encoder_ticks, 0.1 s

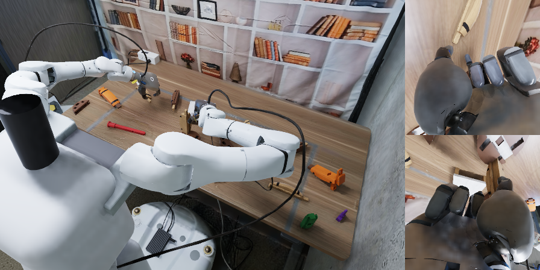R joints 17 -55 -102 -123 9 -37 -4, 534 2 128, 0 28 -96, -100 -5 -2, 49, tips -66 -135 233, -63 -195 232, -28 -136 138, -7 -141 132, 7 -152 120. L joints -4 62 79 -80 57 -22 -5, 641 334 60, 23 44 -87, 89 -46 0, 33, tips -65 146 221, -66 190 221, -32 148 126, -15 158 120, 5 162 111. Camera -231 -439 965, 60 31 -73, 46 -89 0
2242,1428,889,647,2155,1624,1999,49,-66,-135,233,-63,-195,232,-28,-136,138,-7,-141,132,7,-152,120,2008,2756,2943,1143,2700,1802,1986,33,-65,146,221,-66,190,221,-32,148,126,-15,158,120,5,162,111

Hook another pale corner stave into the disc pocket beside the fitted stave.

2242,1428,889,647,2155,1624,1999,51,-65,-135,233,-63,-195,232,-28,-136,138,-7,-141,132,7,-152,120,2011,2743,2946,1175,2713,1794,2016,34,-65,146,221,-66,190,221,-32,148,126,-15,158,120,5,162,111
